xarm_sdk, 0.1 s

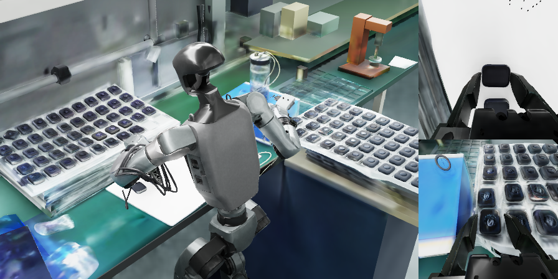R 61 -444 99, 4 -79 -61, -100 -5 0, 47. L 231 49 19, -7 -37 -92, -100 9 4, 48. Camera -911 885 1084, 61 -58 -54, -69 -72 0
right.set_servo_cartesian([61.0, -443.7, 99.5, -180.0, -52.4, -87.2])
right.set_gripper_position(483)
left.set_servo_cartesian([231.4, 48.9, 18.8, 177.7, -22.2, -94.2])
left.set_gripper_position(504)

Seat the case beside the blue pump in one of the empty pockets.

right.set_servo_cartesian([62.5, -442.4, 91.3, -179.5, -52.1, -87.2])
right.set_gripper_position(481)
left.set_servo_cartesian([237.5, 50.6, 19.8, 178.9, -22.1, -93.7])
left.set_gripper_position(369)
